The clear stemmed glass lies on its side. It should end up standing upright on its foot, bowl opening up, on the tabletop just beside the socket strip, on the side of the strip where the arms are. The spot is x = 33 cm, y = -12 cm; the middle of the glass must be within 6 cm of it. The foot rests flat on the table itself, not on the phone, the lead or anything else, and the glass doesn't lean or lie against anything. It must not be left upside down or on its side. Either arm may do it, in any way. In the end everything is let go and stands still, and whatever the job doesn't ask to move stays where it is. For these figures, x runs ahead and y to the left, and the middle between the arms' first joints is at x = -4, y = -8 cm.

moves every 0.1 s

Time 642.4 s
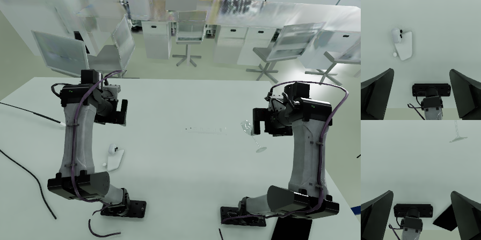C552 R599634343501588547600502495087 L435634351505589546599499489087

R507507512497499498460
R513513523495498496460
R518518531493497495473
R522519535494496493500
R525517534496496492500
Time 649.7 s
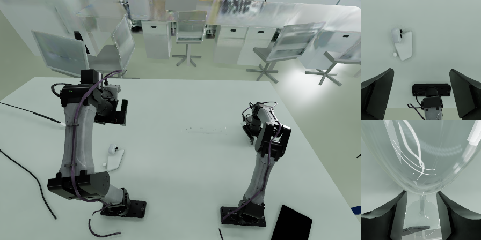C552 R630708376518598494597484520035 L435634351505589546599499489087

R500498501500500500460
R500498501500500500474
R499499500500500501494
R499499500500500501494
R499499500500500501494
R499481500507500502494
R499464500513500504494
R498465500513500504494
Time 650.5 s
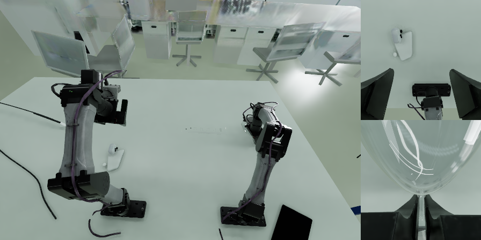C552 R630707376517598494597484520007 L435634351505589546599499489087

R498466504512500503495
R497475509511500502494
R494484507508499502494
R494487506507499502495
R495487506507499501494
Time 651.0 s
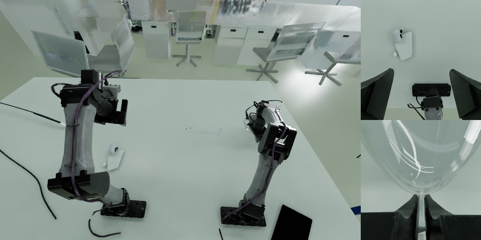C552 R631702375516599500597485519007 L435634351505589546599499489087

R496486505506500501494
R497488505505500500495
R498493503
R498499501
R499503499
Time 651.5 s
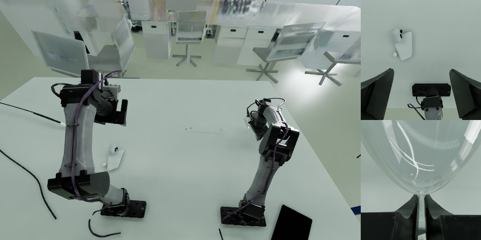C552 R630698376515599505597484518007 L435634351505589546599499489087

R499503499
R500502499
R500502499
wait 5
R492486513503499496494
R484471526508497493495
R474468536512497490495
R469469540515497488494
R471475535515498487495
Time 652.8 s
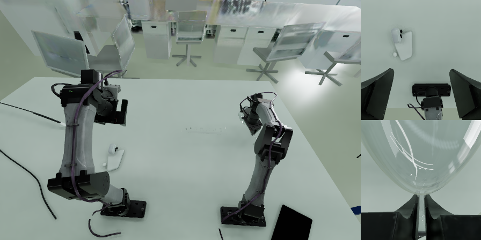C552 R620693385520597513595478523007 L435634351505589546599499489087

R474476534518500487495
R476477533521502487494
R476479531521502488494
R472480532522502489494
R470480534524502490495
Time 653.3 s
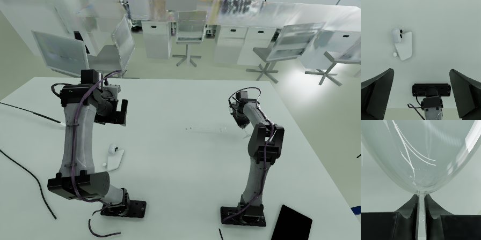C552 R607689395529591530590464522007 L435634351505589546599499489087

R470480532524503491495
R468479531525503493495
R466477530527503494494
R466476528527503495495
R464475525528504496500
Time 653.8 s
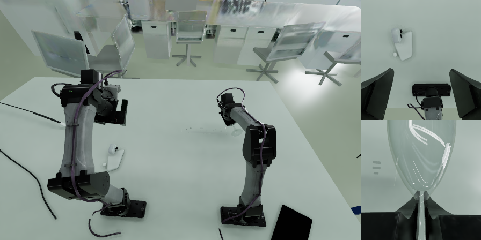C552 R591688400533582547587454518005 L435634351505589546599499489087

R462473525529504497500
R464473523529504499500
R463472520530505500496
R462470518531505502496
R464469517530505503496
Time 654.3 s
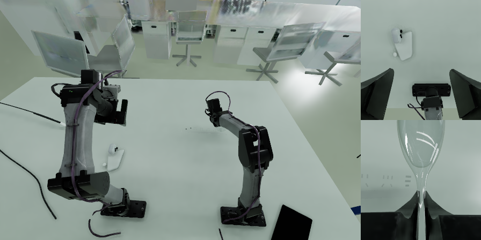C552 R575687402533569564586450510005 L435634351505589546599499489087

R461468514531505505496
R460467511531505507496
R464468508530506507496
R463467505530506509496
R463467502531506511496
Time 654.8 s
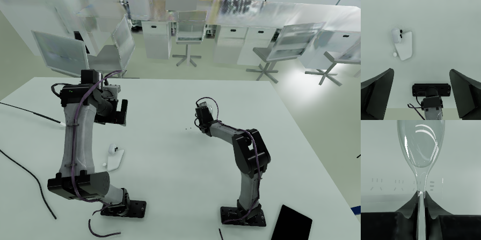C552 R560687400530557577587451502005 L435634351505589546599499489087

R467467501529506512496
R466467497530505514496
R466466494530506516496
R471467494528506516496
R470466490528506518496
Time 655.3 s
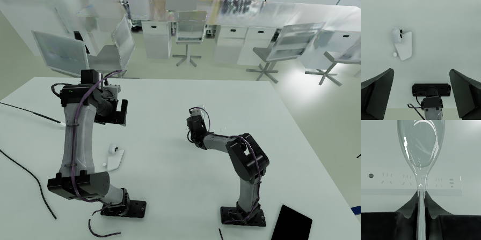C552 R547687392524542587591459495005 L435634351505589546599499489087

R470467486529505520496
R476468487526506519496
R476470484526505521496
R478471480526505523496
R483473482523506522496
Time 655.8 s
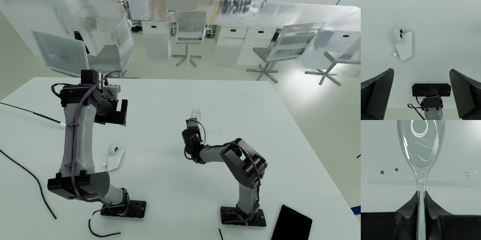C552 R536688381517526595596474490005 L435634351505589546599499489087

R486478482522505522496
R490481487520506522496
R494488486518506520496
R494492488515505518496
R495495492513504515496
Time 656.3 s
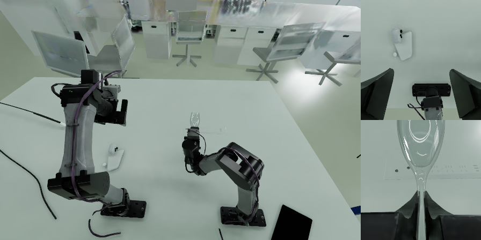C552 R533688373514514598599491487005 L435634351505589546599499489087

R497502496509504511496
R499504500507504509496
R499505501506504507496
R499505501505504506496
R499507500504504506496
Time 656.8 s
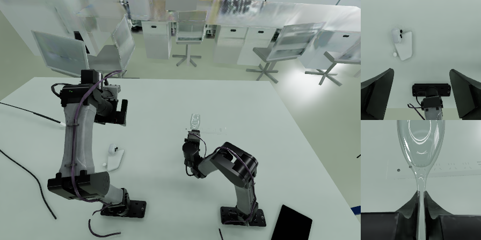C552 R533691373515511598599496486005 L435634351505589546599499489087

R499507500504503505496
R499508500504503505496
R499506500504503505496
R499503500504503504496
R499500500504503505496
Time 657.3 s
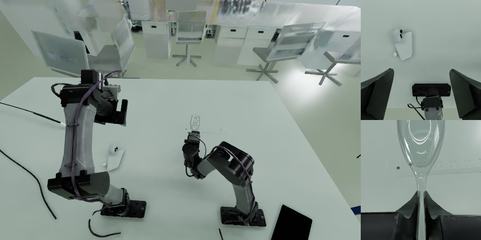C552 R533693373515511598599497485005 L435634351505589546599499489087

R499500500504503504496
R500501499503503504496
R500501499503503504496
R499500500503502503496
R499498500503502503496
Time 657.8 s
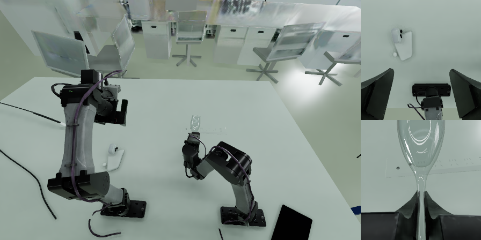C552 R533694372517509598599499483005 L435634351505589546599499489087

R500497501502501502496
R499497501
R499498501
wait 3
R499491501
R499483501
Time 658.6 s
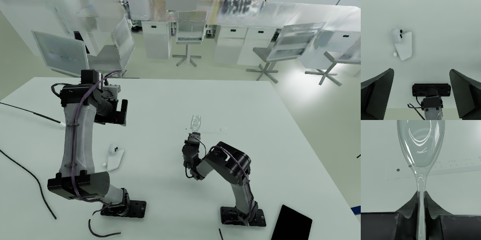C552 R533693372518508598598500482005 L435634351505589546599499489087

R499483499493500501496
R499483497487500503496
R498488494482500504496
R497499492478499503496
R499515487474498501496
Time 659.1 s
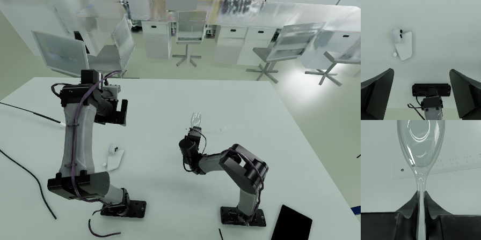C552 R531688371517521596598504481005 L435634351505589546599499489087

R502524483472498500496
R504525482472498501496
R505521483473499502496
R505517485474500503496
R505514486474500504496
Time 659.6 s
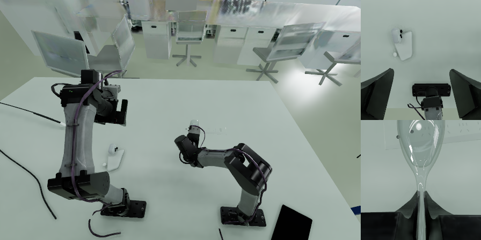C552 R530698367515547587599501483005 L435634351505589546599499489087

R505513487474500504496
R506514488475500503496
R507512489480500501496
R507514490485500499496
R507516491489500498496
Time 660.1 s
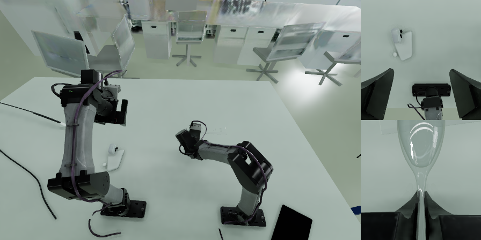C552 R530702365511566574598504483005 L435634351505589546599499489087

R507516493492500498496
R507511496494501498496
R507510497495501498496
R507512498496501498496
R507511498496501498496
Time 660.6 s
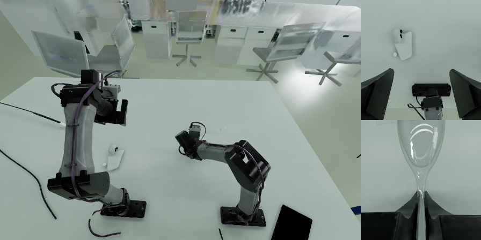C552 R530705364511568572598503483005 L435634351505589546599499489087

R507509499496501499496
R506506499497501499496
R506505499497501499496
R506505499497501499496
R506505499497501499496
R506504499
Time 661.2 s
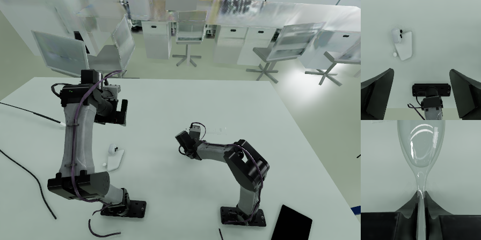C552 R530706364511569571598502482005 L435634351505589546599499489087

R505503499
R503503498
R502503497
R502503497
R502503497
R502503497
R502503497
R502503497
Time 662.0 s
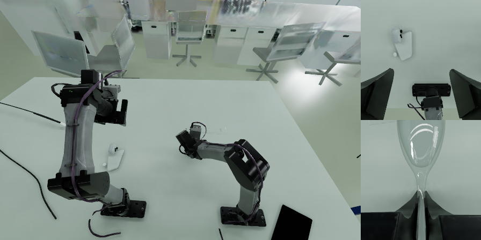C552 R531706364512569571598502482005 L435634351505589546599499489087

R502503497
R501502498
R501502498
R500502498
R500501499
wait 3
R500501499
R500502500
R500502500500500500539
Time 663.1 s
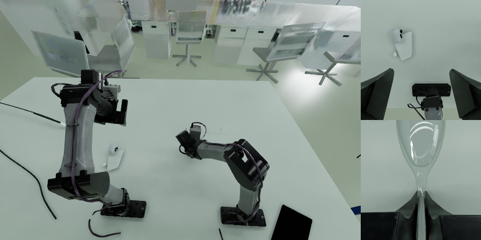C552 R531707364512571570598501482010 L435634351505589546599499489087

R500502500500500500539
R500500501501500500528
R498498502
R498498502
R498498502
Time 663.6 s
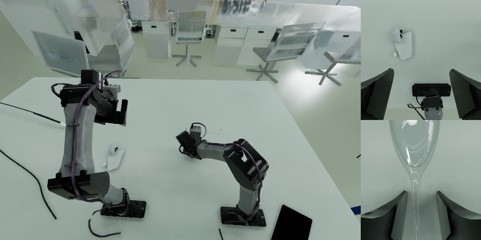C552 R532708363513572569598500482043 L435634351505589546599499489087

R499498502
R498493501495500502500
R498488501488500503500
R498485499481500504500
R499486497477501504500
R502494489474500503500
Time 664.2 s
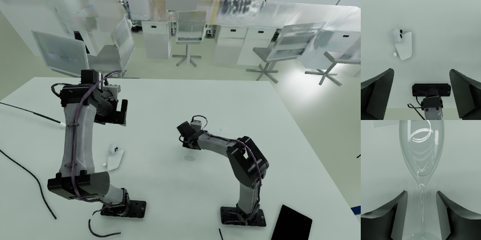C552 R530703367508581558598503481043 L435634351505589546599499489087

R504500482471499502500
R504502479470499501500
R503501479470499502500
R503500480471499502500
R503500479471498503500
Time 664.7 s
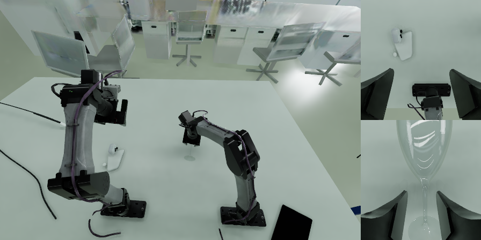C552 R529703366504595531598503479043 L435634351505589546599499489087

R504501479470498502500
R504502479470497503500
R504503479470496503500
R505503477470496503500
R505503478477496502500
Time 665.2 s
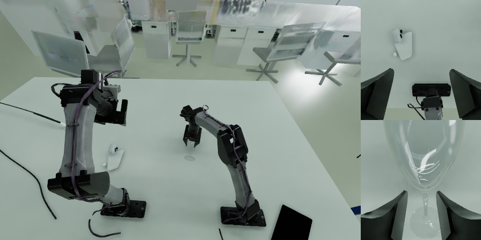C552 R529707365498600503597502478043 L435634351505589546599499489087

R505502479483496501500
R505502480489497500500
R503502486493497500500
R502502490495497500500
R503502490495497500500
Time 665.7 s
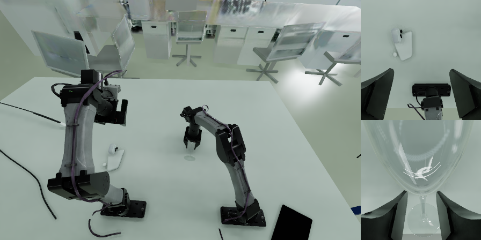C552 R529708362497600495598502478043 L435634351505589546599499489087

R503502490495497500500
R503502490495497499500
R503502490495498499500
R503502490495498499500
R503501491495498499500
R503500492496498499500
R502499495
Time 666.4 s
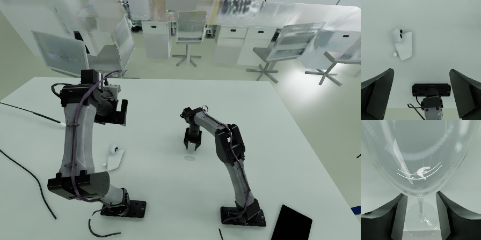C552 R530709360498600491598500480043 L435634351505589546599499489087

R501498498
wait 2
R499499502
R499499502
R499499502
R499499502
R499499502
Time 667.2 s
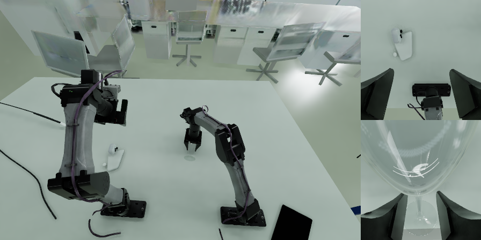C552 R530708360498599490598500481043 L435634351505589546599499489087

R499499502
hold
hold
hold
hold
R500501500500500500460
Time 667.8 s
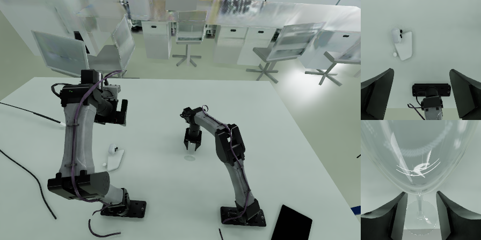C552 R530708360498600490598500481034 L435634351505589546599499489087

R500501500500500500460
R500501500500500500476
R500501500501501500494
R500501500501501500494
R500501500500501500494
R500483500
R500466500
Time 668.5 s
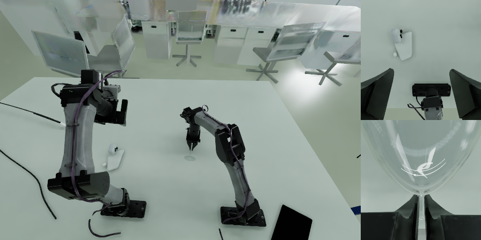C552 R530707360498599490598500481007 L435634351505589546599499489087

R500467500
R501474499
R503485495
R503488495
R502489497
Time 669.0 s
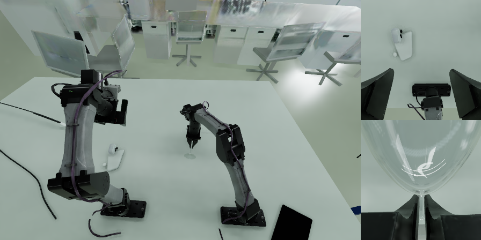C552 R530703360498599490598500481007 L435634351505589546599499489087

R501489498
R500489500
R500490501
R499491502
R500493501
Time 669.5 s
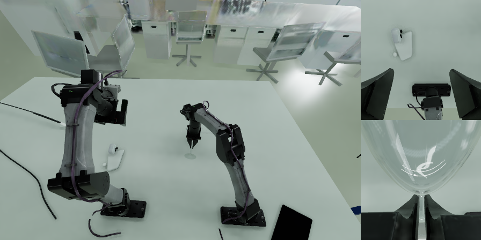C552 R530701360499599489598499481007 L435634351505589546599499489087

R500494501
R499494501
R499494501
R499495501
R500498501
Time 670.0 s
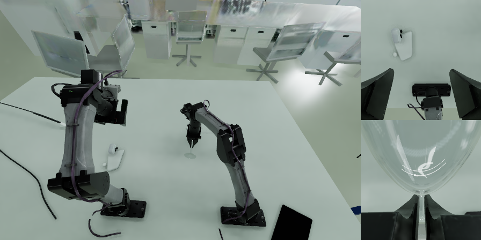C552 R530700360498599490598500480007 L435634351505589546599499489087

hold
hold
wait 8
R492490515507498502494
R485478530515496503494
R480474541522493503494
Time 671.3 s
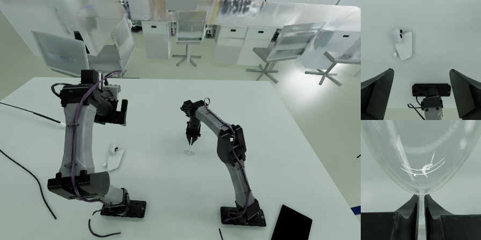C552 R527695365494600498598505480007 L435634351505589546599499489087

R480480542525491501494
R484492538526490497494
R482495539529488496494
R479492540532488497494
R479488543534488497494
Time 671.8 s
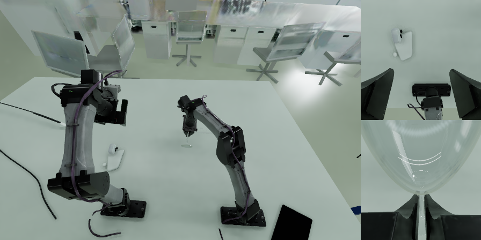C552 R524693375495598519599507489007 L435634351505589546599499489087

R480484545536490497494
R479482546538491497494
R479481544538493497494
R478478543539494497494
R479474541540495497494
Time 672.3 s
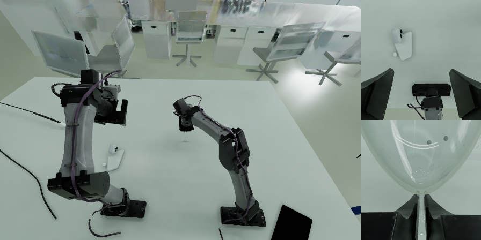C552 R519692385497586550600502502007 L435634351505589546599499489087

R480471538541497498494
R483467533542499499494
R485463530543501500494
R489460524544503501494
R492457520545505503494
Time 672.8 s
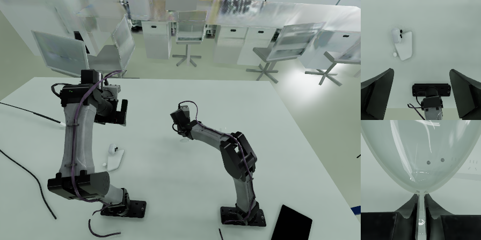C552 R518690388500565576600493506007 L435634351505589546599499489087

R499456511544508504494
R505455504544510506494
R512457496542512508494
R517459490540514509494
R516459491535513511494
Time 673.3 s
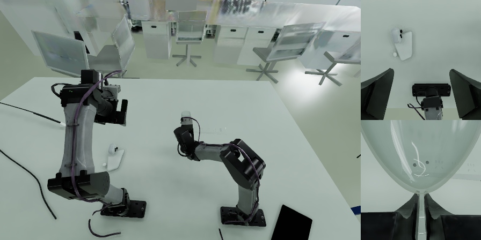C552 R525690380507537593599488497007 L435634351505589546599499489087

R516466491531513511494
R515471491527511512494
R515477490523510511494
R512481490520509510494
R509484492517508510494
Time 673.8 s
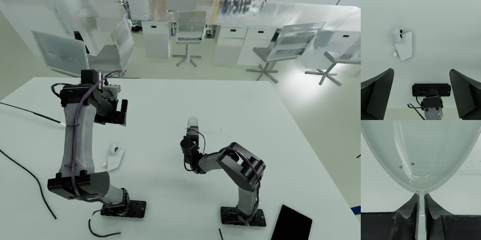C552 R532689373513518597599494488007 L435634351505589546599499489087

R505485495514506508494
R502494497511505506494
R500500499508504504494
R500506498506504503494
R500507497505503502494
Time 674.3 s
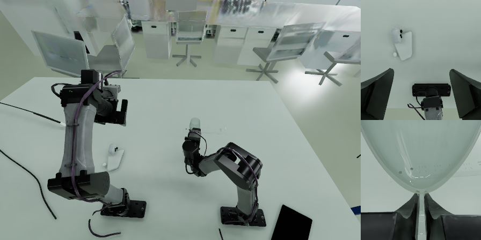C552 R533689373515513598599499485007 L435634351505589546599499489087

R500507497505503502494
R500507497505503502494
R500509497505503502494
R500506496505503502494
R500503496505502502494
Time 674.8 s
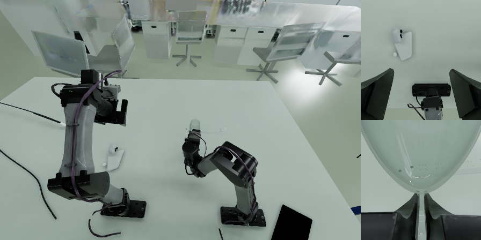C552 R532691373515512598599500484007 L435634351505589546599499489087

R501502496504502501494
R501502496504502501494
R500502496504502501494
R500502496504502501494
R500501497503502500494
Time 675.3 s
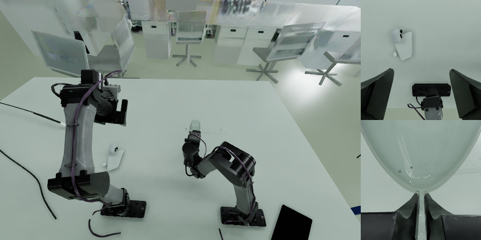C552 R533691373517509598599501483007 L435634351505589546599499489087

R500501498
hold
hold
hold
R500499500500500500538
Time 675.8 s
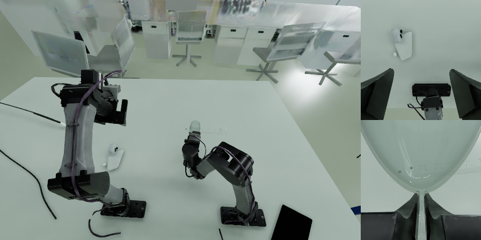C552 R532691372517508598598501482011 L435634351505589546599499489087

R500498500500500500538
R499498491500500500528
R497497482
R495492470
R495484466
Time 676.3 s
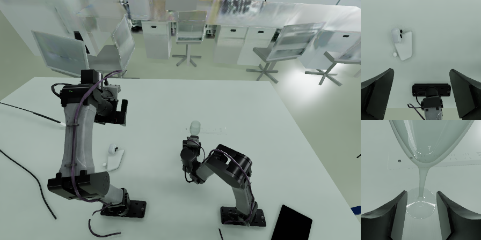C552 R531694367516510598599497484044 L435634351505589546599499489087

R496477467502502504500
R499477480502503506500
R501469477501504505500
R501462469500503503500
R501467474500503503500
